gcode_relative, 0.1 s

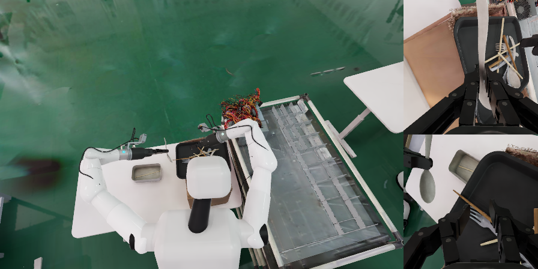R 529 33 401, 11 72 -69, 55 -62 -56, 26. L 516 193 386, 33 -76 -55, -21 -63 75, 6. Camera -107 -27 1581, 52 0 -85, -3 -100 -2

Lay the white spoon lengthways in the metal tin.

T1 G91 G1 X-0.8 Y-3.2 Z-4.1 A-2.1 B-1.4 C1.9 S26.5
T2 G91 G1 X2.0 Y9.8 Z-6.7 A3.3 B-1.9 C-1.9 S0.0
